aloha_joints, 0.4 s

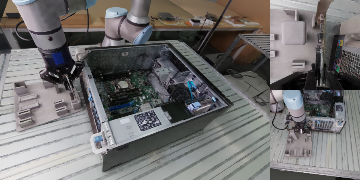R joints 31 -86 121 -120 -87 -68, 345 -293 94, -1 9 -100, -15 98 9, 16. Camera 744 -279 491, -57 40 -72, 40 90 18
[0.536, -1.509, 2.112, -2.100, -1.523, -1.181, 0.18]

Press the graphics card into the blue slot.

[0.526, -1.578, 2.013, -1.934, -1.522, -1.190, 0.00]
